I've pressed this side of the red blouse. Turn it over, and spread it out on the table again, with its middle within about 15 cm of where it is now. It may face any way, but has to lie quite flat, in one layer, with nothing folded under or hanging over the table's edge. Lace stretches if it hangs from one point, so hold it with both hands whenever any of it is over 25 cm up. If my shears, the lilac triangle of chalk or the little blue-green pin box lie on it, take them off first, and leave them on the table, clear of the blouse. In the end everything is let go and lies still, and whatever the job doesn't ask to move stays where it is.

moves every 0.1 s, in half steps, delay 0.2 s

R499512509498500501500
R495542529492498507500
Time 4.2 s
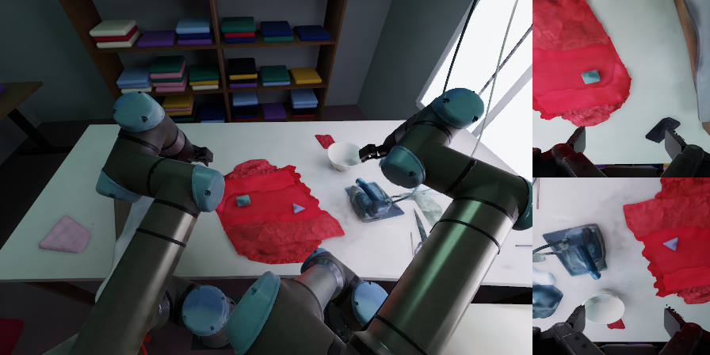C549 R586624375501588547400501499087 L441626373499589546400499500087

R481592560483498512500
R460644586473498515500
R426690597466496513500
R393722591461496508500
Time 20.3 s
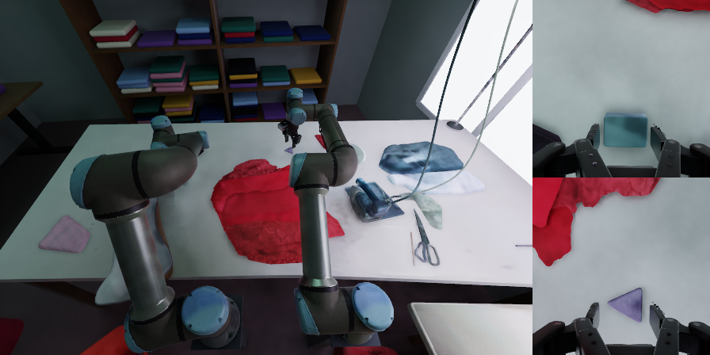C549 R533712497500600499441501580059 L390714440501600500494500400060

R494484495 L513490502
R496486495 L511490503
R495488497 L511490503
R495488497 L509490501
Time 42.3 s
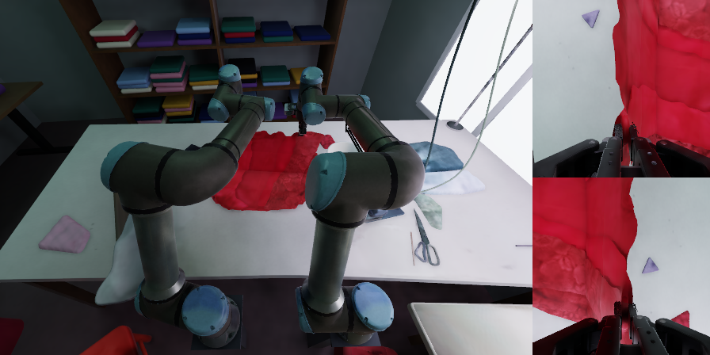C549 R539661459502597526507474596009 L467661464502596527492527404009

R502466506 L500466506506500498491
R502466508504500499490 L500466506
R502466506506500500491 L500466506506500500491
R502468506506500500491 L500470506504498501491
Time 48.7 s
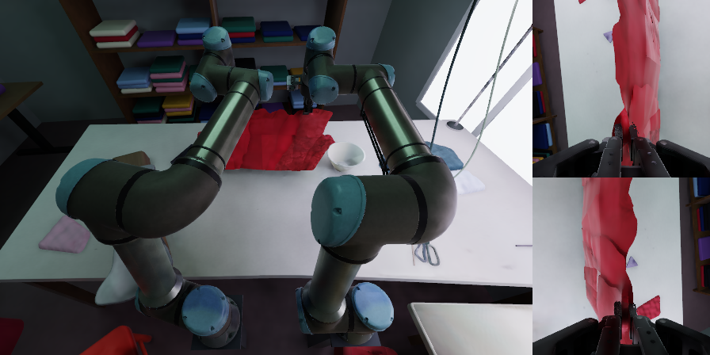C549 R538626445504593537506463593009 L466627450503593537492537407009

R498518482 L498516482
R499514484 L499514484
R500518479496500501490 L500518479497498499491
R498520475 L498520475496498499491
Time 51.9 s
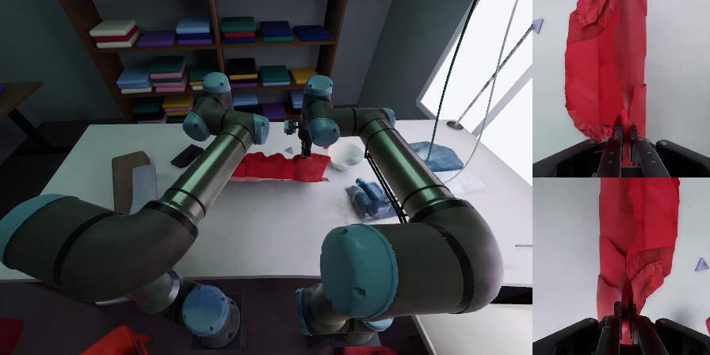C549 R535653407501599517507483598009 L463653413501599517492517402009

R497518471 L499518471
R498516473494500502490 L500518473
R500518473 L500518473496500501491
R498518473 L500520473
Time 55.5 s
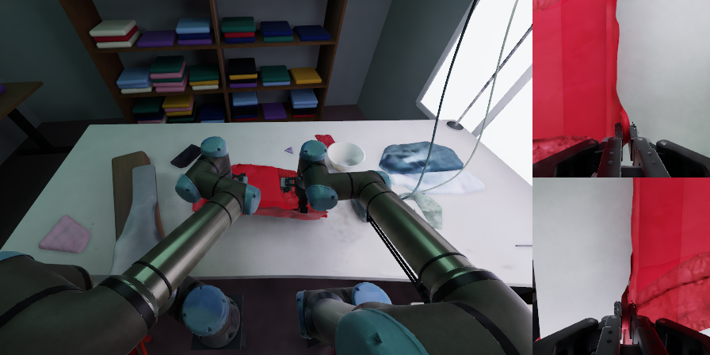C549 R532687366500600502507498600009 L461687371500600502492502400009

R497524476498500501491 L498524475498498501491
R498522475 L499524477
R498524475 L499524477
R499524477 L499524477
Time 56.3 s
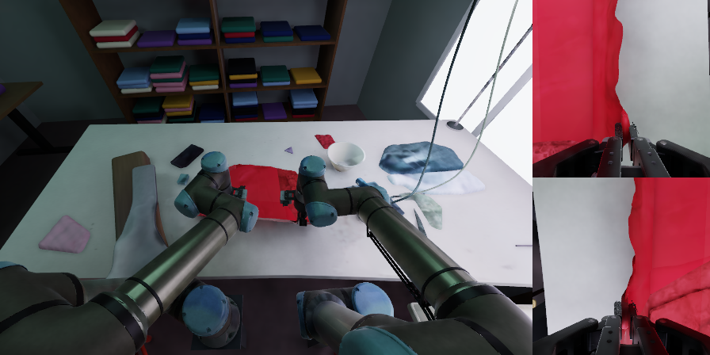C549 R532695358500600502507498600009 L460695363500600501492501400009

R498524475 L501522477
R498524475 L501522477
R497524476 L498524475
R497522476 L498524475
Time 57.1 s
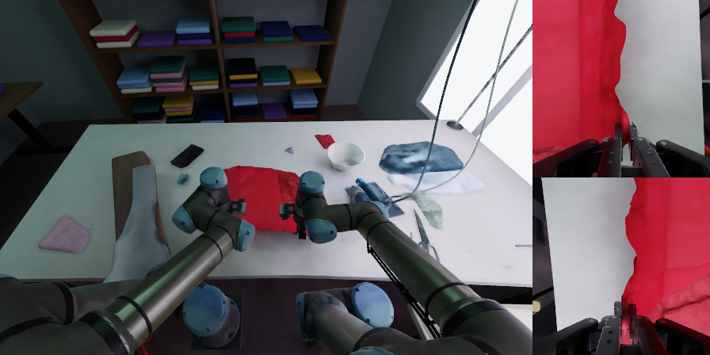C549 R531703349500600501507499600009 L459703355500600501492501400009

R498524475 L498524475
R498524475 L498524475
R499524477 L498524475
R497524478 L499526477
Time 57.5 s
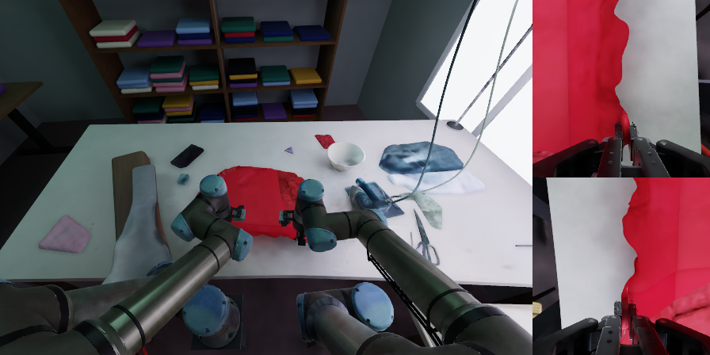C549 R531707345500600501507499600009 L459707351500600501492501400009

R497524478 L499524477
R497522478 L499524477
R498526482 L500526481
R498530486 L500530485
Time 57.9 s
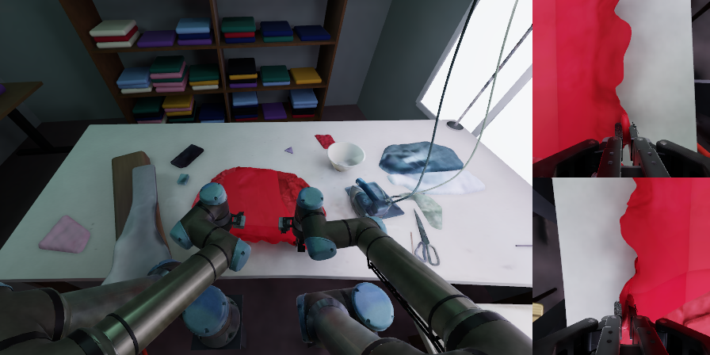C549 R531712341500600501507499600009 L459712346500600501492501400009

R499532490 L501532489
R499532490 L501532489
R499532490 L501532489
R498532488 L499532490
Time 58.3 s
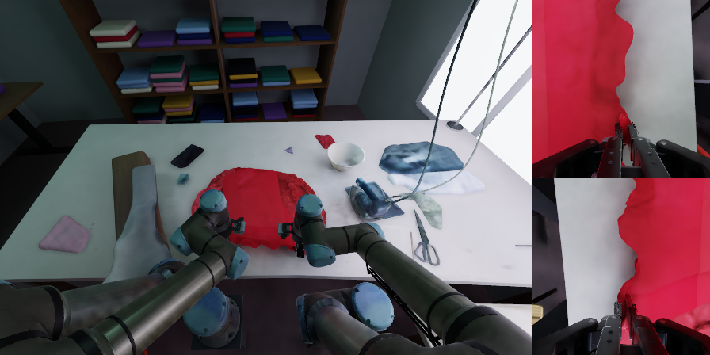C549 R530716339500600501507499600009 L458716344500600501492501400009

R498532488 L499534490
R499530490 L499532490
R500520494498500501540 L499520492498500501540
R499508496498500501540 L501508496498500501540
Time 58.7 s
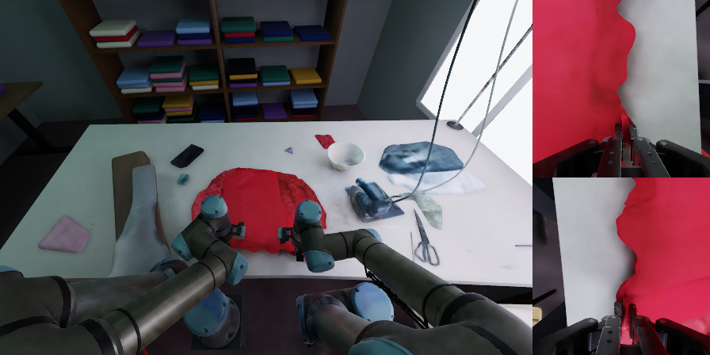C549 R530722337500600501507499600009 L458722342500600501492501400009

R499502498500500500540 L501502497498500501540
R497500499500500500540 L502502499500500500539
R498500501500500500529 L502500499500500500526
R498500501500500500517 L502500499500500500512
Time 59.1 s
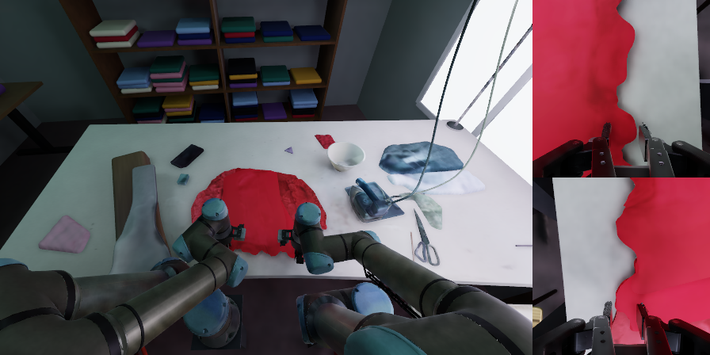C549 R530724336500600501507499600042 L458724342500600500492500400047

R498500501500500500505
hold
hold
hold
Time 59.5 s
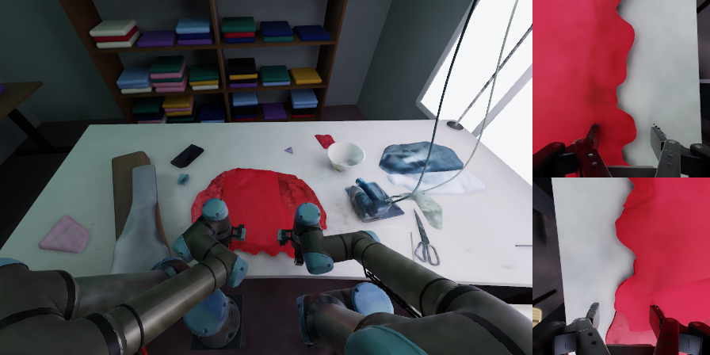C549 R530724336500600501507499600059 L458724341499600500492500400060

hold
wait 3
R501488502 L501488502
R501476502 L499476503
R501468504 L499466504
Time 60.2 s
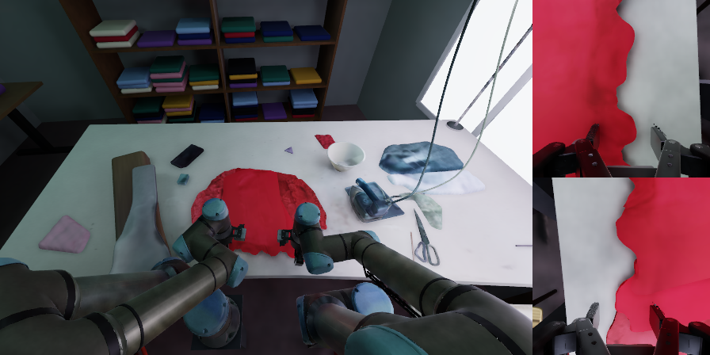C549 R530723336500600500507500600059 L458723341500600500492500400060

R501468504 L499468503
R501468504 L501468504
R501466504 L499468503
R501466504 L499466503
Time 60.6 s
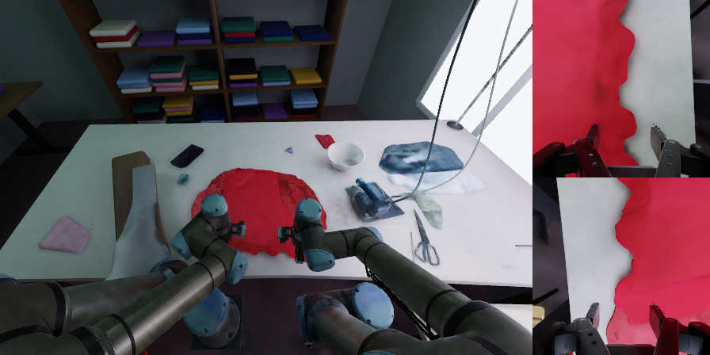C549 R530717337500600500507500600059 L459717342500600500492500400060

R501468504 L499468503
R502470506 L500468506
R501470508 L501470508
R501468510 L501468510
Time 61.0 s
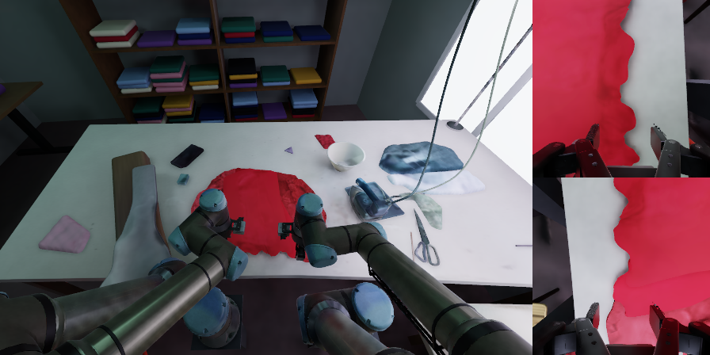C549 R530712338500600500507500600059 L459712343500600500492500400060

R501468510 L501468508
R501468510 L499468511
R502468512 L499468509
R502468512 L499468511
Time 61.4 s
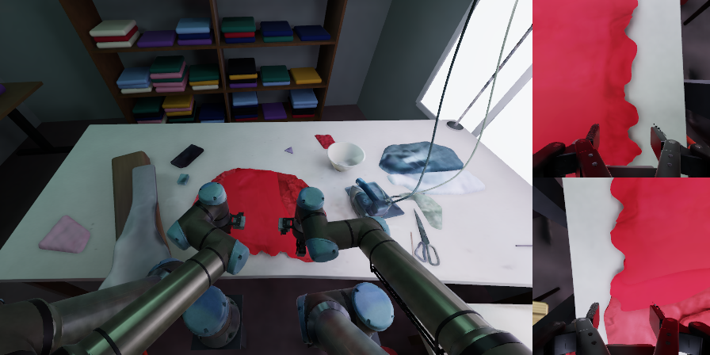C549 R530706339500600500507500600059 L459706345500600500492500400060

R501470510 L501470508
R502482506 L500482506
R501492502 L499494503
hold
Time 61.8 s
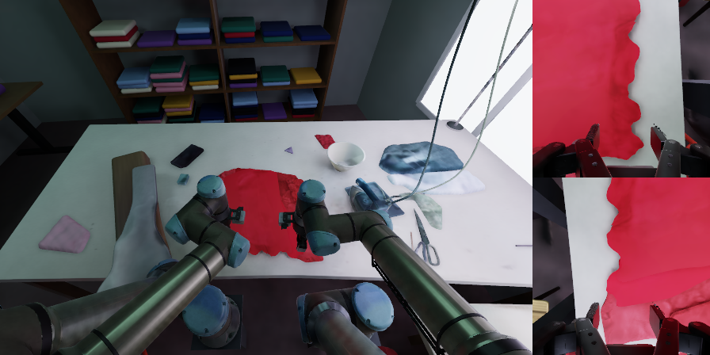C549 R530701341500600501507499600059 L459701346500600500492500400060

hold
hold
hold
hold
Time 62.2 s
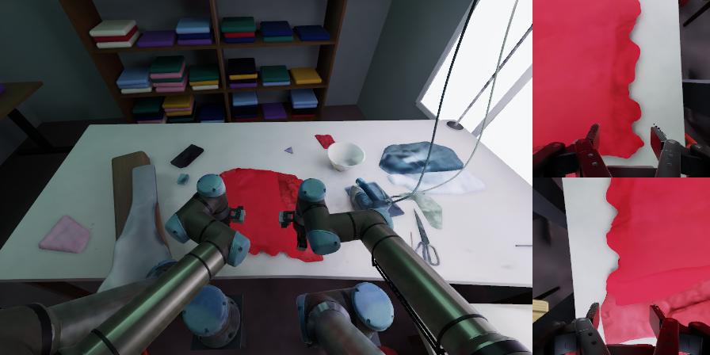C549 R531701341500600501507499600059 L459701347500600500492500400060

hold
hold
hold
hold
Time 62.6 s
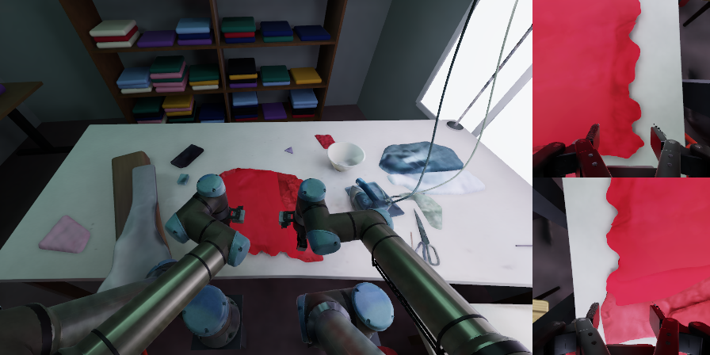C549 R531701341500600501507499600059 L459701347500600500492500400060

hold
hold
hold
hold
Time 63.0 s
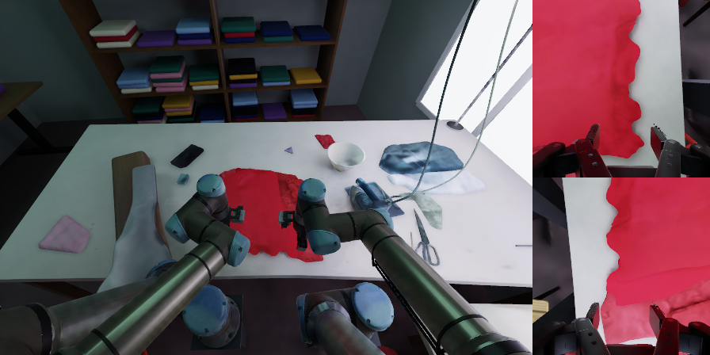C549 R531701341500600501507499600059 L459701347500600500492500400060

hold
hold
hold
hold
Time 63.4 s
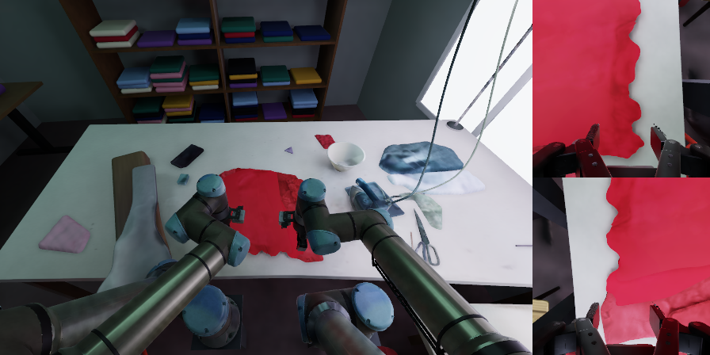C549 R531701341500600501507499600059 L459701347500600500492500400060

done
